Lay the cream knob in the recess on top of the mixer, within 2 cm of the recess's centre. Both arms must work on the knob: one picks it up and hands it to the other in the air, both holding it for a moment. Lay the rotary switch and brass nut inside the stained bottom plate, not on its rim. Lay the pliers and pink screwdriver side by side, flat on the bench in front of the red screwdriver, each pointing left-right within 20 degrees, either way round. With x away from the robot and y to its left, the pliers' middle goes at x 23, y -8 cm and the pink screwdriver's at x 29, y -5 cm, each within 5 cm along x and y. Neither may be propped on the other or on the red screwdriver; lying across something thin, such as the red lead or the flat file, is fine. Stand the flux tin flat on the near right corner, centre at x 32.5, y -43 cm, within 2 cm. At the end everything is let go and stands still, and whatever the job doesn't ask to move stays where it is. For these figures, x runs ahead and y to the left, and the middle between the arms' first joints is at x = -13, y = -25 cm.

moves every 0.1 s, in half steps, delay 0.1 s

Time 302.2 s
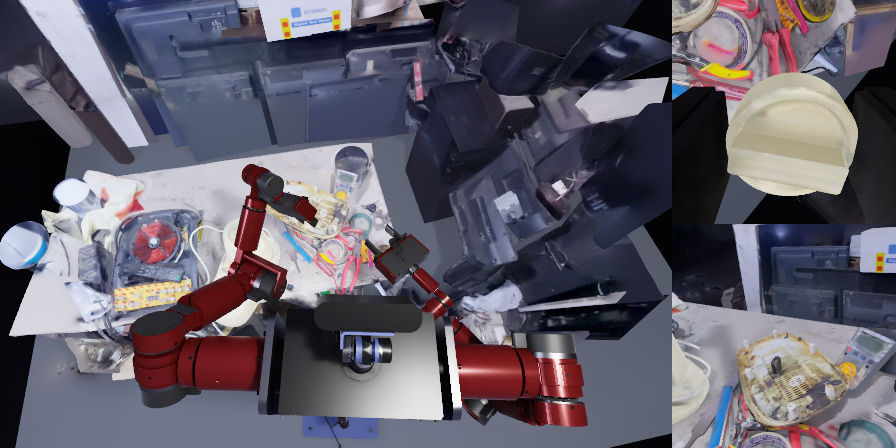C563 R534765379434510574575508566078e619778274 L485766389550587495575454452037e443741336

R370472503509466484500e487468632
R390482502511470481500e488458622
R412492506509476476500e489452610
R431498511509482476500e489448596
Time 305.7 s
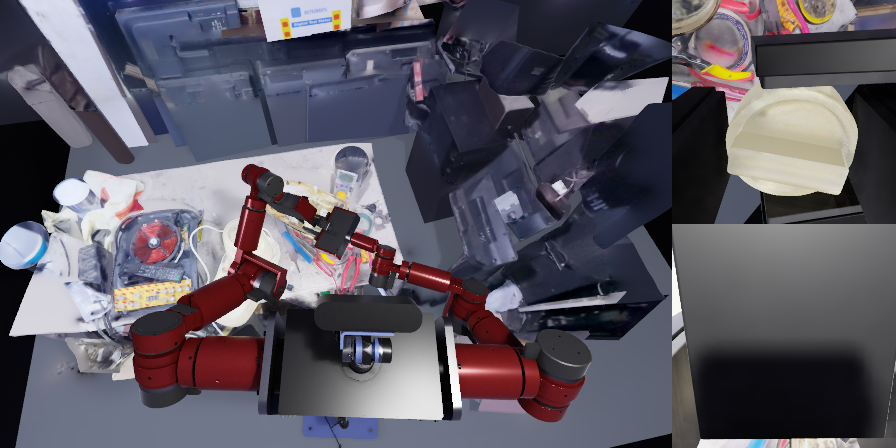C563 R483767390418530548544480588040e602752324 L485766390550587496575454452037e443741337

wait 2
L500500498498500500515
L500500498498500500515
L496492500500500500510
L490482501
L494488502e486496509
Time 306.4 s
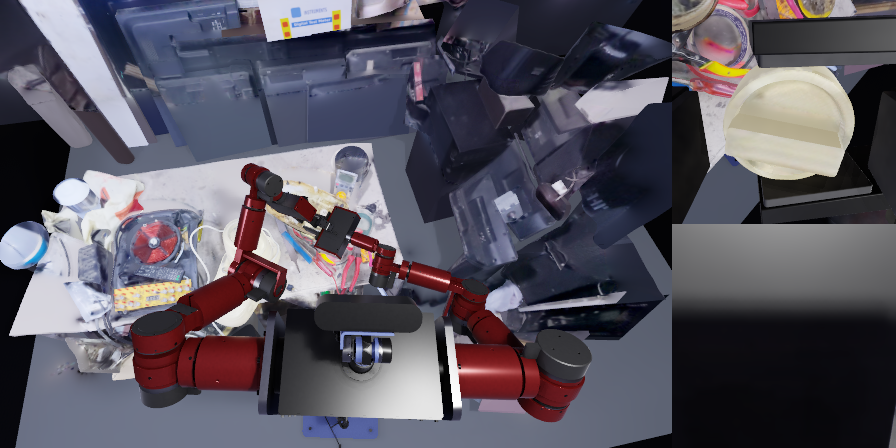C563 R483767391418530549544480587040e602752325 L484765389550587495575454452052e443741337

L498496502e486500507
L496502502
hold
hold
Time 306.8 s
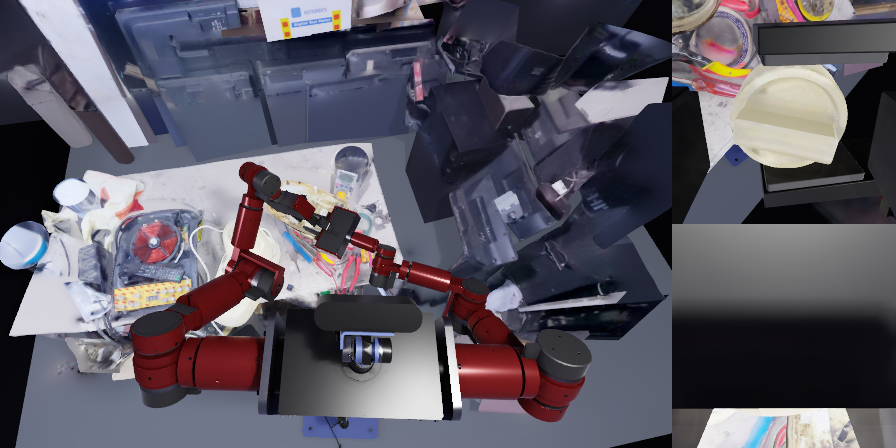C563 R483767391418530548544480587040e602751325 L484764389550586495575454452052e441740338

L502502500
L502504500
L502504500
L502504500
L502504498
L504504498e486504503
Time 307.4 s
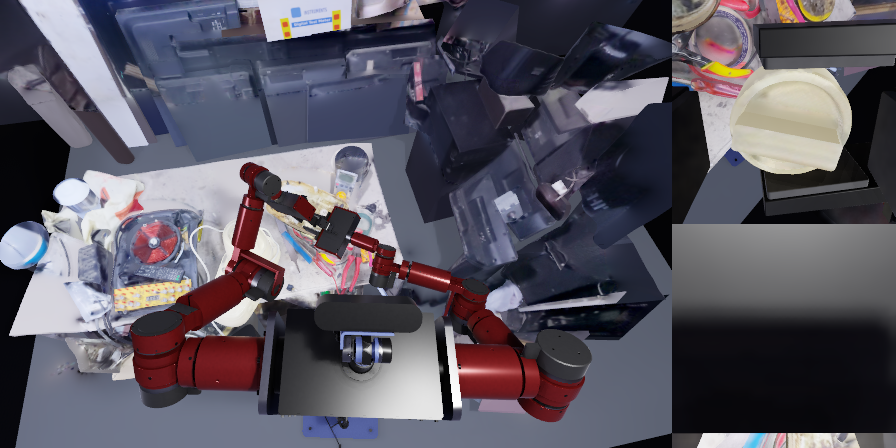C563 R483767391418530548544479587040e602751325 L484765389550587495575454452052e441741338

L504504500e484504505
L498506502
L502506500
L502506500
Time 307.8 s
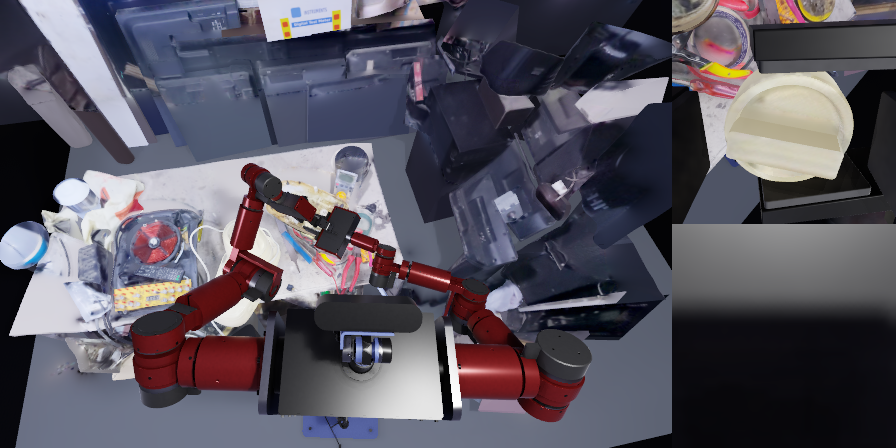C563 R483767391418530548544479587040e602751325 L485766389550586495575454452052e439742338

L502502500500500500460
L502500500500502500460
L500500500500502500463
L500500500500500500463
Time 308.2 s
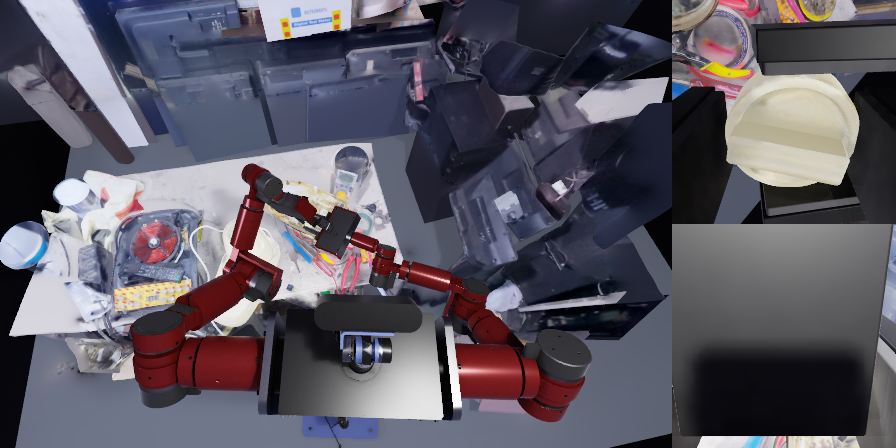C563 R483767391418530548544480587040e602751325 L485766389550587495575454452037e439742338

L502500500500500500463
L500498500e488502503
Le488502503
hold
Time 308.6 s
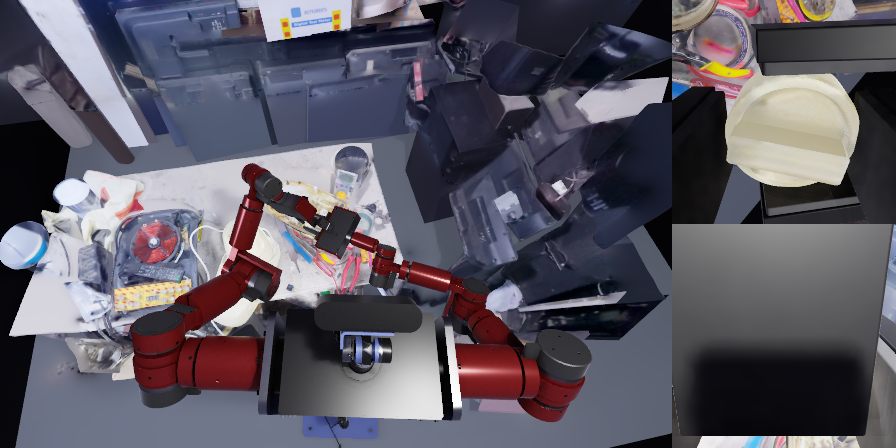C563 R483767391418530548544480587040e602751325 L485766389550587495575454452037e438742338

hold
hold
hold
R500500500500500500534
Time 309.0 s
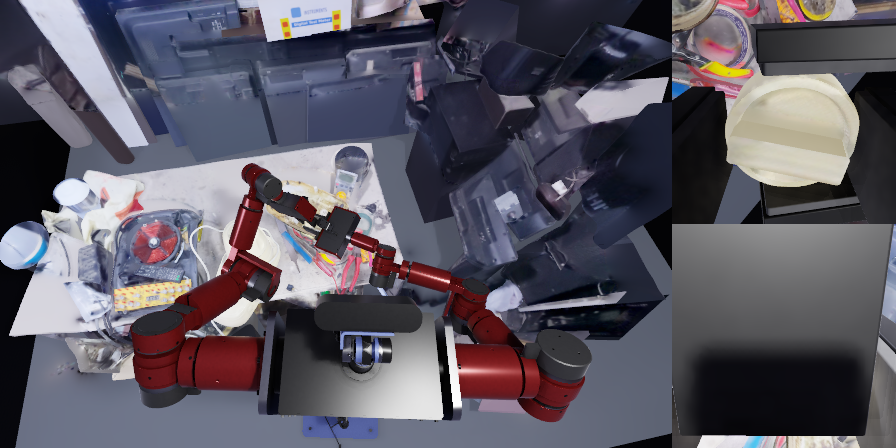C563 R483767391418530548544480587040e602751325 L485766389550587495575454452037e438742338

R500500500500500500534
R500500500500500500525
hold
hold
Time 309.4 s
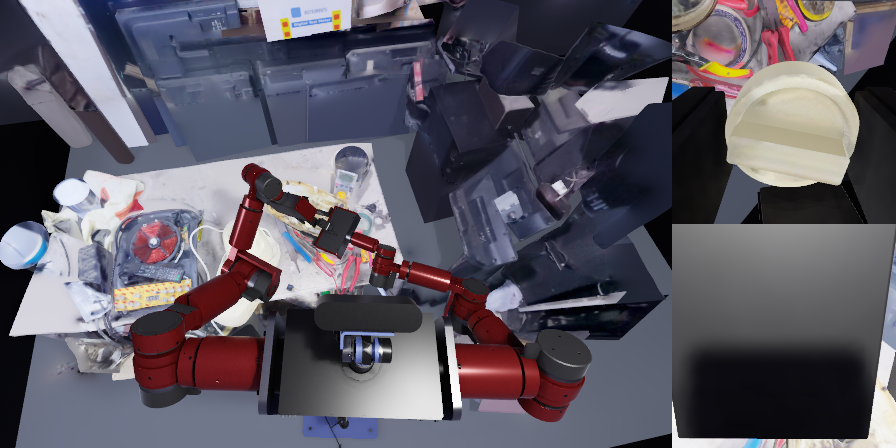C563 R483767391418530548544479587073e602751325 L485766389550587495575454452037e438742338

hold
R514510505496502498500e512498505
R553538519490506492500e541494514
R604570533483514485500e577488524
R654600540473522477500e605480525
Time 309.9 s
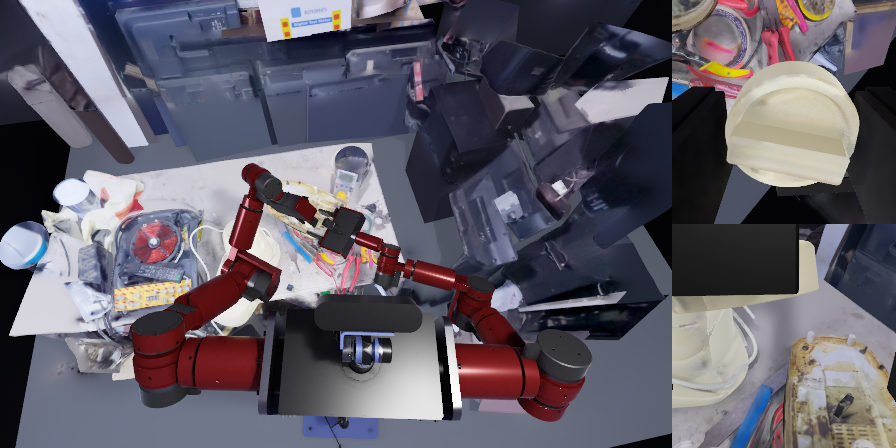C563 R491773393421536549546483587073e609750327 L485766389550587495575454452037e438742338

R694618536467526472500e623470520
R719620523463530472500e632462511
R730616506461534470500e626458500
R711596487465534474500e611458492
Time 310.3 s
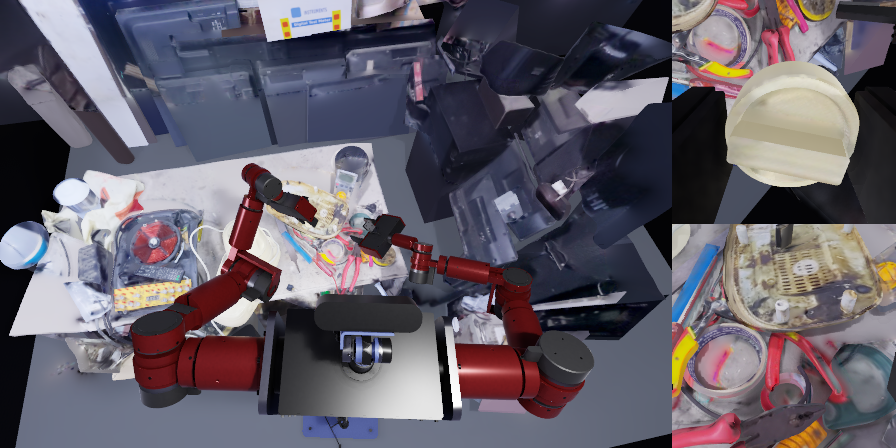C563 R533799397442564550561495579073e633744330 L485766389550587495575454452037e438742338

R669570478473528483500e585466486
R605538485483518489500e551480489
R542512496494508496500e518492495
R506500500
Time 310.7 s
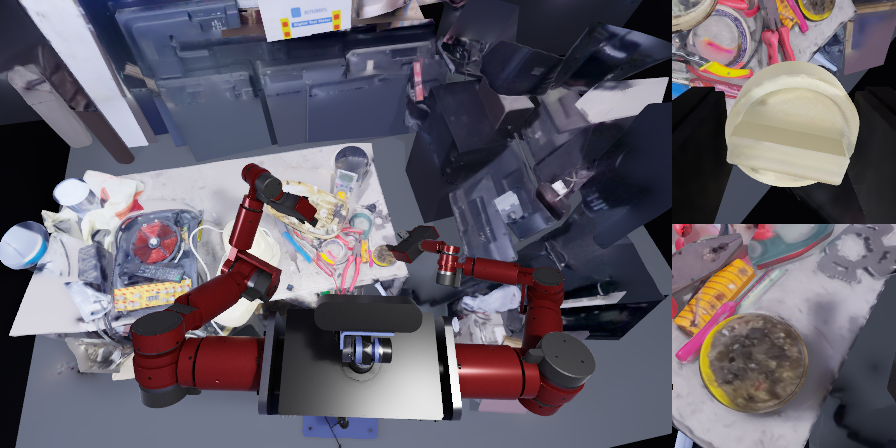C563 R563812394459579546574500567073e648738328 L485766389550587495575454452037e437742338

hold
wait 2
L464512506502494508490e486510499
L371540516504480530490e452528498
L277556515505466550490e414544494
